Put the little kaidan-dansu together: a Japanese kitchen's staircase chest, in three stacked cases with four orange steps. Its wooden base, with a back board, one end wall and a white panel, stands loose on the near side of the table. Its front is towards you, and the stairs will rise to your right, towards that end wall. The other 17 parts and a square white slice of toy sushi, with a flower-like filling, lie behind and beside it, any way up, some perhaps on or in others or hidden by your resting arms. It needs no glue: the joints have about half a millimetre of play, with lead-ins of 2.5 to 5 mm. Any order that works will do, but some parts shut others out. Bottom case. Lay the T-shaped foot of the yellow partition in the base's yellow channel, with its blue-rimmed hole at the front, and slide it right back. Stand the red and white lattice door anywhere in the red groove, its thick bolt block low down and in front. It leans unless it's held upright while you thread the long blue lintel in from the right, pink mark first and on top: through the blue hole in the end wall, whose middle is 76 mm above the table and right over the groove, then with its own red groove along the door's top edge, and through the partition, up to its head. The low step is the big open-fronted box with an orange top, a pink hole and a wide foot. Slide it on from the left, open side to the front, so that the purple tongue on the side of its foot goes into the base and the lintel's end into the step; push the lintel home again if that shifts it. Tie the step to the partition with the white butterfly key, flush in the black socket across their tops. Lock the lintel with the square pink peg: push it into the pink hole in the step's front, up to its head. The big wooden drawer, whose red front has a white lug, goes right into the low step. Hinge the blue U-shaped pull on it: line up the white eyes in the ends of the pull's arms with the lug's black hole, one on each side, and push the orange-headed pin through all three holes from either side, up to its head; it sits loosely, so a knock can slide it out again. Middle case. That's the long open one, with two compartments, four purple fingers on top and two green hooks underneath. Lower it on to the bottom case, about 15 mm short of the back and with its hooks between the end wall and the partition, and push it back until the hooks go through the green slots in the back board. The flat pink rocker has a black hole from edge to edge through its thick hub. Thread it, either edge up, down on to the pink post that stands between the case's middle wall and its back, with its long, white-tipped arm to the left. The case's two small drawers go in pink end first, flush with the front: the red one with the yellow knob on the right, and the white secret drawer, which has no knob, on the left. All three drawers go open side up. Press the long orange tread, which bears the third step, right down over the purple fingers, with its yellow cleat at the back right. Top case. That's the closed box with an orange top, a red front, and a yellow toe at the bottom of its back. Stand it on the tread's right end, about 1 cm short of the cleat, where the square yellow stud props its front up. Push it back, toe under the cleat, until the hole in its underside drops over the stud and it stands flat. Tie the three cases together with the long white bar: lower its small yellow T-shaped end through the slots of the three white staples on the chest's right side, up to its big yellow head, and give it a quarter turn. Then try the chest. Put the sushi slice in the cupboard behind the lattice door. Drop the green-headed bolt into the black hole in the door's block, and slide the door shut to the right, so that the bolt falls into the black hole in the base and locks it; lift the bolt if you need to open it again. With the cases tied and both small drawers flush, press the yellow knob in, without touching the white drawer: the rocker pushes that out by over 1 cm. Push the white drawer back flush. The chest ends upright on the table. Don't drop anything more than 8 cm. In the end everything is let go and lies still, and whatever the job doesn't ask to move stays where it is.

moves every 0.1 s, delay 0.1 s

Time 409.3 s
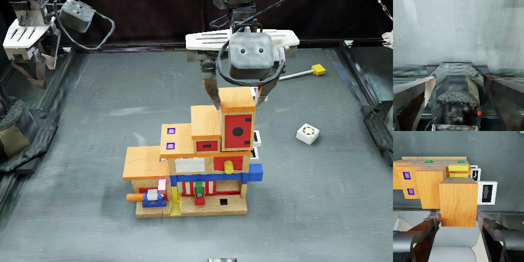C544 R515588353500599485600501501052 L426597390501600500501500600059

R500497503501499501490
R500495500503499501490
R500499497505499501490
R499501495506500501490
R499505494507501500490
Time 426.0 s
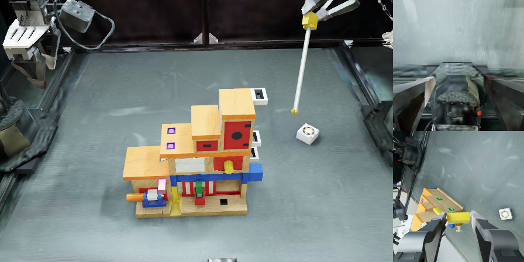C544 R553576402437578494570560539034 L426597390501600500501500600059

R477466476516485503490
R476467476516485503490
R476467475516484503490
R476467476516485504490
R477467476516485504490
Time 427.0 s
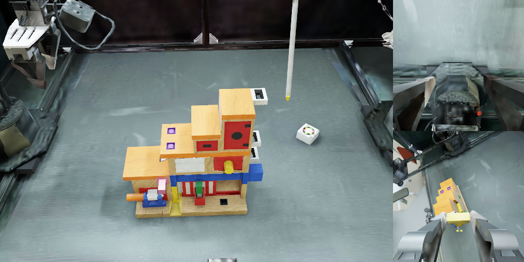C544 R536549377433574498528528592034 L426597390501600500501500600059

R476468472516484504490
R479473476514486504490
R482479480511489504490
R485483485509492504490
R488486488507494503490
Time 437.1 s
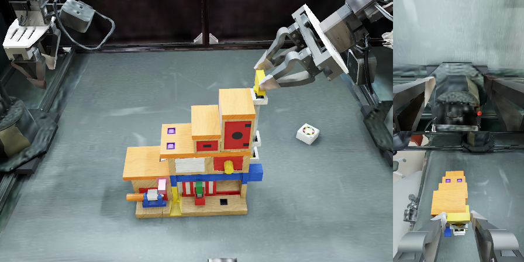C544 R524581362429570499501502600034 L426597390501600500501500600059

R499510499
R499508499
R500510499
R500508500
R500500500500500500490
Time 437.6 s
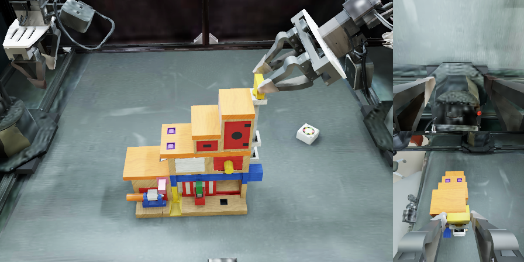C544 R524583362428569499501501600034 L426597390501600500501500600059

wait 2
R500503500
R500503500500508499490
R501502501500516499490
R500502500501521499490
R499501500501522499490
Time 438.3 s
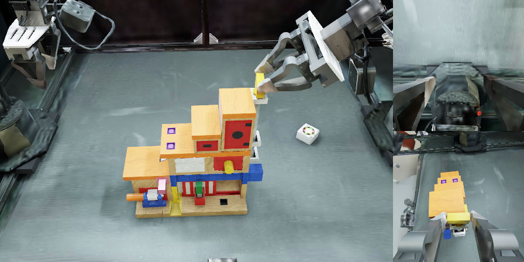C544 R524583363428569508513503599034 L426597390501600500501500600059

R499501500501523499490
R499501500501523499490
R499501500501523499490
R500501500500523499490
R500501501500524499490
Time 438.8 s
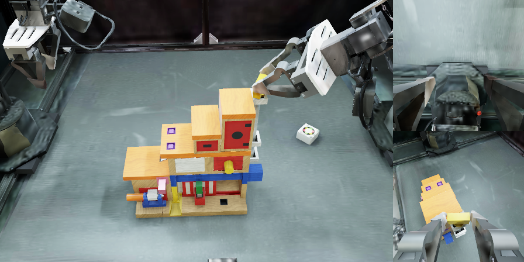C544 R524583363434569530542502591034 L426597390501600500501500600059

R500501500500524499490
R500501500500524499490
R500501501500524499490
R500501501500523499490
R500501501500523499490
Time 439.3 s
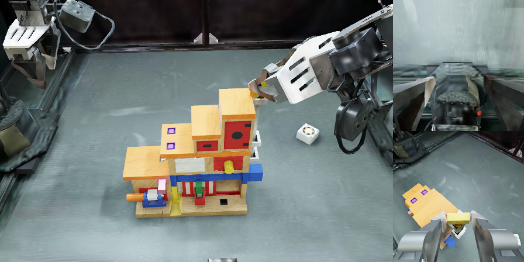C544 R525583363450568553574502567034 L426597390501600500501500600059

R501501501499524499490
R501501501499524499490
R501501500499524499490
R501501500499524499490
R501501500498524499490
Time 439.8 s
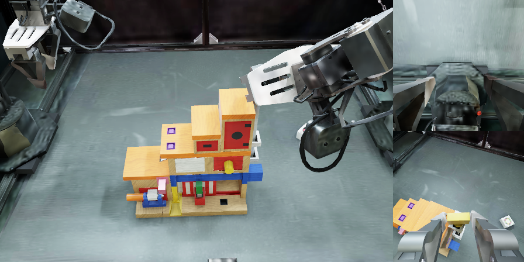C544 R525583363471568568593502538034 L426597390501600500501500600059

R501502500498524499490
R501501500498524499490
R501501500498524499490
R500501500498516500490
R500501500498507499490
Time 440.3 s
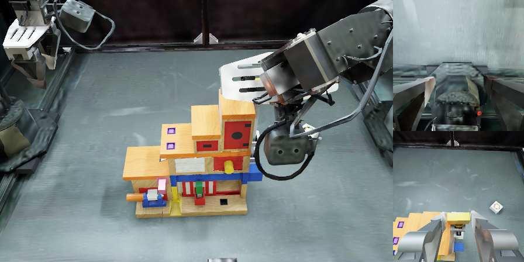C544 R525583363496567574600502504034 L426597390501600500501500600059

R499502500498502500490
hold
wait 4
R500501500498501500516
R500501500498501500516
R500501500498501500514
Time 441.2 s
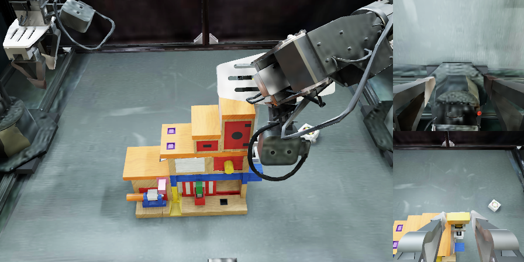C544 R525584362499568574600501501040 L426597390501600500501500600059

R500497502
R500496502
R499496503
R499496502
R500497501
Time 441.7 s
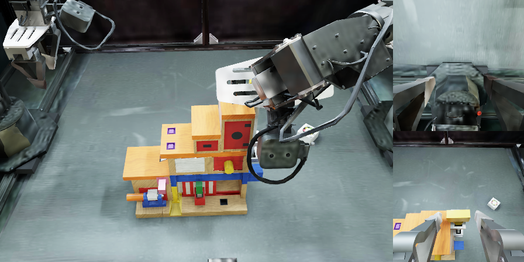C544 R525585362499568573600501500048 L426597390501600500501500600059

R500497500
R500497500
R500497500
R500497500
hold
hold
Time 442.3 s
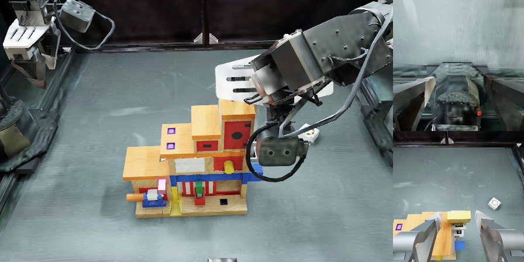C544 R525584362499569573600501500048 L426597390501600500501500600059

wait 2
R501500498500499500500
R501500495500498499500
R502492487
R502485479
R515482482498502500500
R527484489496505500500
R526487496496505501500
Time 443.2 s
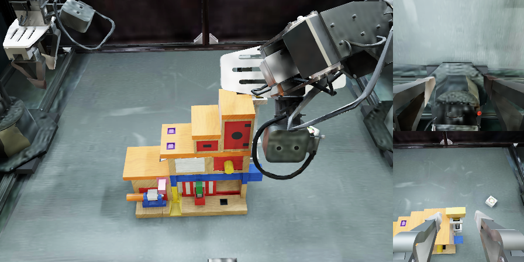C544 R527578358500570571600503498048 L426597390501600500501500600059

R530494506495507501500
R534503513494509501500
R537505518493510501500
R536510520493510501510
R535515522493510500510
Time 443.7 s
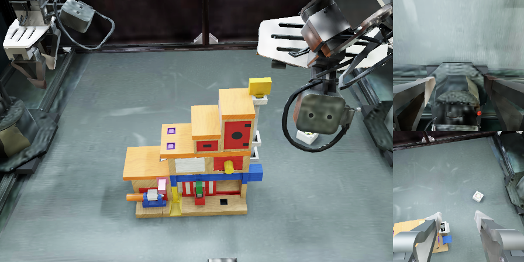C544 R541574362505577564598507484050 L426597390501600500501500600059

R535518522493510500506
R525515516496507499500
R522521516496507499500
R522529518495508499500
R524532522494509501500
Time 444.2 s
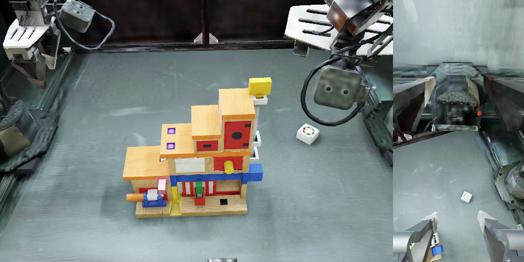C544 R553579371510583555595508471057 L426597390501600500501500600059

R518525516496507500500
R513530514496507499500
R511537514495508499500
R511543517494510499500
R509534513496507499500
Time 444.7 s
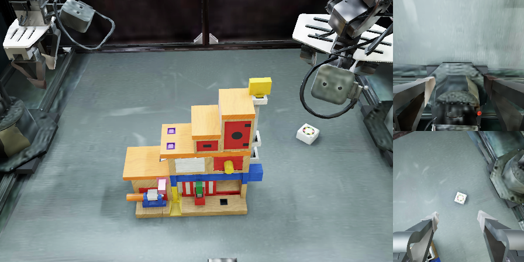C544 R560590379513588546591508459057 L426597390501600500501500600059

R506536511496507499500
R504541510495508499500
R503547512493510500500
R503537509495508499500
R501537507495508499500
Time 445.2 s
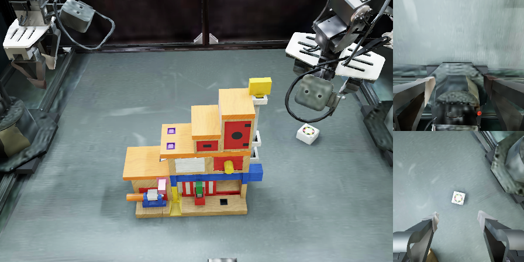C544 R561604384514592536585508447057 L426597390501600500501500600059

R500542506495508499500
R499550508494510499500
R501540506495508498500
R501537505495508498500
R501536503495507498500
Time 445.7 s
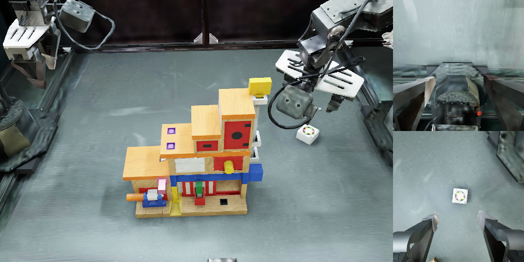C544 R559617387514595527578506438057 L426597390501600500501500600059

R501537504496507498500
R502532503496506498500
R503528502497505497500
R505521501498504497500
R507519501499503497500
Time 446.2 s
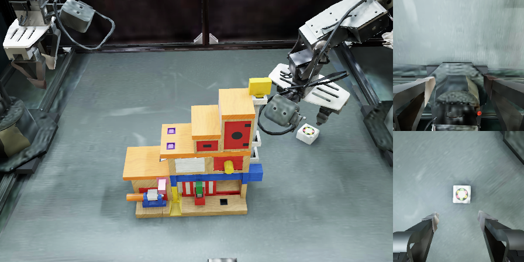C544 R557627389514597520573504432057 L426597390501600500501500600059

R508519501499502496500
R509519502499502496500
R509518502499501496500
R509518501500501496500
R509518501500501496500
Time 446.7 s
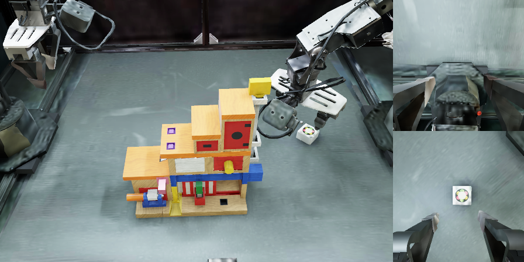C544 R557631389514597519572503430057 L426597390501600500501500600059

R509516501500501496500
R508513501500501496500
R508510501500501497500
R508509501500501497500
R508509501500501497500
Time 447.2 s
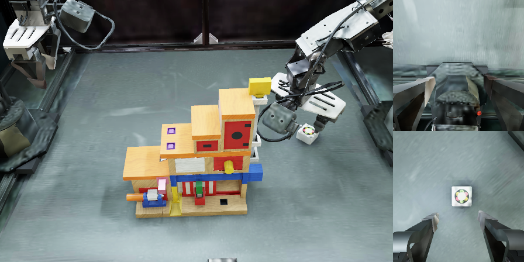C544 R558633389514597519572503430057 L426597390501600500501500600059

R508508500500501496500
R506507500500501497500
R504504500
R503503500
hold
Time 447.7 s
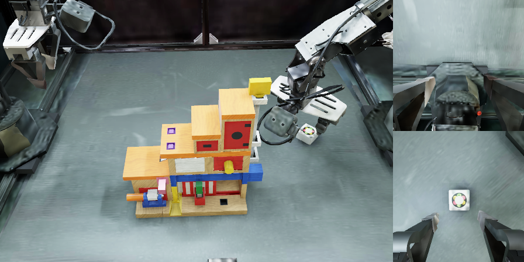C544 R559635390517597519571501430057 L426597390501600500501500600059

hold
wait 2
R500502501499499500500
R500505502
R500506502
R501507501
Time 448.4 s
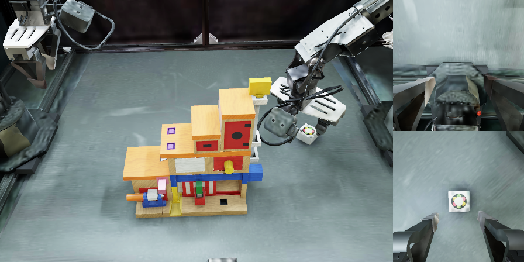C544 R560636390517597518571501429057 L426597390501600500501500600059

R501508501500498500500
R502507501
R501507501
R501507502
R501507502
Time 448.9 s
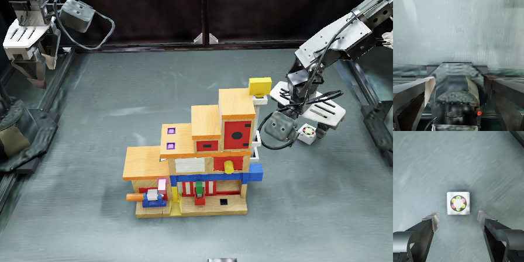C544 R560639390517597518571501430057 L426597390501600500501500600059

R502507502
R501508502
R501507502
R502507502
R502507502
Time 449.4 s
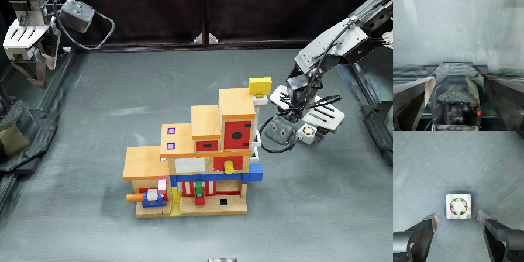C544 R561642391517597518572500430057 L426597390501600500501500600059

R501507501
R501504501
R501502501
hold
hold
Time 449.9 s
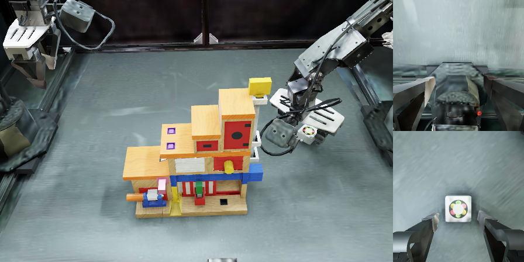C544 R561644391517597518572500430057 L426597390501600500501500600059

R500500501500500500460
R500500501500500500460
R500500500500500500460
R500500500500500500464
R500500500500500500464
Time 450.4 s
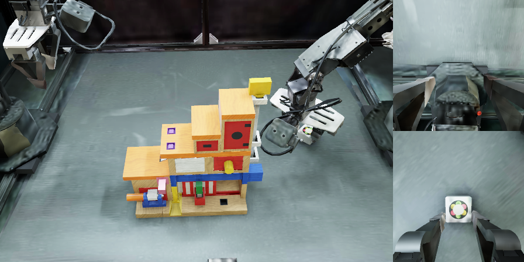C544 R561644391517597518572500430037 L426597390501600500501500600059

R500500500500500500464
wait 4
R495497498500499501490
R491493495500498503490
R493481493500497503490
R494470492499497503490
R495470478499495502490
R495476466499493502490
R495480457499491501490
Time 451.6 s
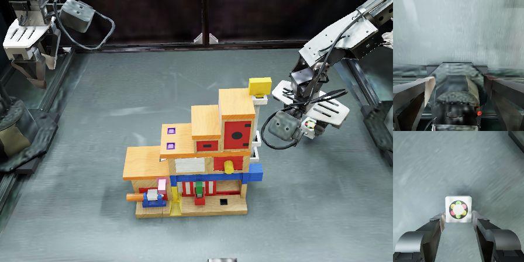C544 R561638390516597519573501432037 L426597390501600500501500600059

R495485468499493502490
R496490468499493501490
R496494463500493500490
R497496457500492499490
R494495454500491499490
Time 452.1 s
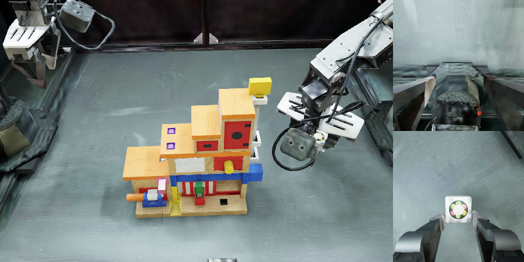C544 R561634374514597521581501441037 L426597390501600500501500600059

R492493454499491500490
R490492453499491501490
R492493463499493501490
R490494463499493501490
R488494460499493501490
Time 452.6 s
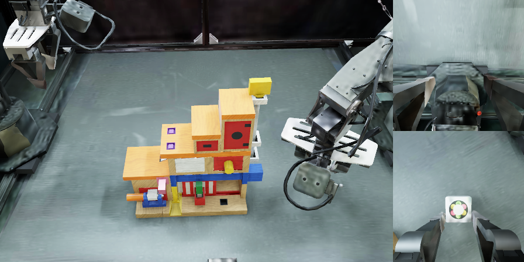C544 R559632358513596523587500451037 L426597390501600500501500600059

R486493454499491502490
R490494463498493502490
R487493464498493501490
R483493462499493501490
R481492456499491501490
